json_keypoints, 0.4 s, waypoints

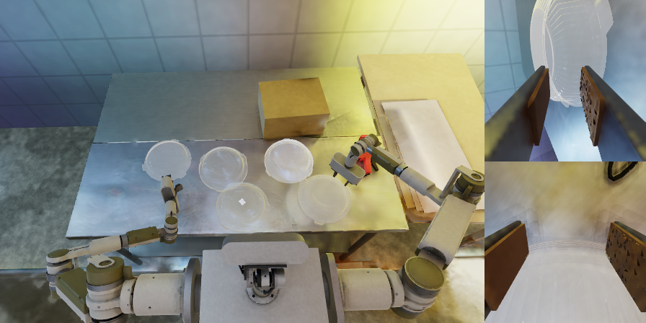R 544 -429 32, 7 -7 -99, -73 -68 0, 58. L 541 383 81, 85 23 -47, -46 -12 -88, 24. Camera -94 34 1317, 51 0 -86, -2 -100 -2
{"right": {"points": [535.3, -420.9, 151.0, 572.6, -402.7, 31.8, 515.2, -456.1, 31.5]}, "left": {"points": [438.6, 355.9, 137.9, 530.8, 380.4, 62.0, 550.9, 385.7, 100.6]}}

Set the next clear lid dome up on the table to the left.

{"right": {"points": [535.3, -420.9, 151.1, 572.5, -402.9, 31.9, 515.5, -455.9, 31.5]}, "left": {"points": [392.0, 277.9, 212.2, 505.1, 289.2, 168.0, 513.3, 290.5, 211.2]}}
